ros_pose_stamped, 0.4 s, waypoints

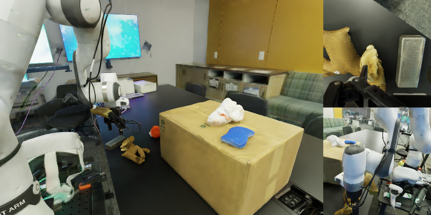R 302 433 115, -1 2 -100, -56 83 2, 88. Camera 242 -427 560, 36 87 -35, 92 -39 -4
pose: {position: {x: 0.3017, y: 0.4329, z: 0.1149}, orientation: {x: 0.290, y: -0.957, z: -0.011, w: 0.004}}
gripper: {position: 0.0884}

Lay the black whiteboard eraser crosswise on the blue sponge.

pose: {position: {x: 0.2994, y: 0.4725, z: 0.0855}, orientation: {x: 0.287, y: -0.958, z: -0.002, w: 0.001}}
gripper: {position: 0.0891}
